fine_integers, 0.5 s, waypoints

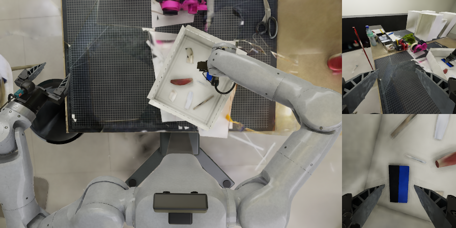R 389 -136 27, 0 0 -100, 11 99 0, 66. L 359 390 283, 76 -33 -56, -40 -92 0, 83. Camera 287 4 1049, -8 3 -100, 0 -100 -3
38928,-13580,2678,-1714,-31331,45,6630,35869,38989,28286,25638,-5337,13537,8259

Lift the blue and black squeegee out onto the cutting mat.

38833,-13634,1344,-1729,-31325,73,6638,35869,38989,28286,25638,-5337,13537,8260
